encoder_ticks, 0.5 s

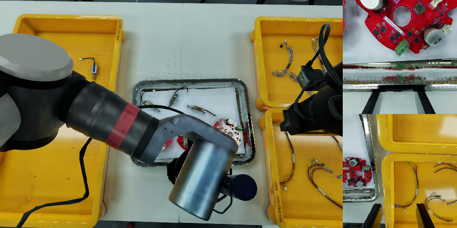R joints -31 -74 34 -128 -59 80 -35, 238 -271 138, -1 0 -100, 4 -100 0, 47. L joints -79 16 -98 -101 48 75 -27, 132 -38 32, -1 0 -100, 4 -100 0, 47. Camera 125 11 589, 29 1 -96, 2 -100 -1
1691,1211,2437,593,1377,2960,1650,47,1155,2228,935,902,2597,2903,1737,47

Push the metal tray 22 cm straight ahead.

1691,1211,2437,593,1377,2960,1650,48,1129,2249,971,976,2655,2865,1834,48
